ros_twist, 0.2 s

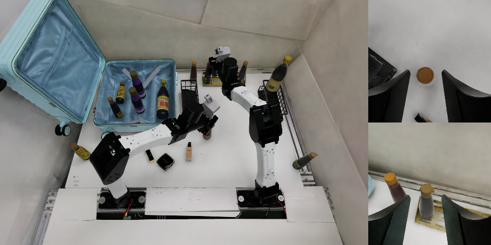R 641 -125 201, 96 27 -10, 28 -96 1, 48. L 311 -86 160, 55 -69 -47, -79 -62 0, 48. Camera -151 26 953, 50 0 -87, -1 -100 -1

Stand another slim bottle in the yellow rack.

right_twist: {linear: {x: 0.020, y: 0.093, z: 0.015}, angular: {x: 0.03, y: -0.03, z: 0.11}}
right_gripper: {position: 0.054}
left_twist: {linear: {x: -0.033, y: 0.045, z: 0.097}, angular: {x: -0.04, y: -0.03, z: 0.00}}
left_gripper: {position: 0.048}
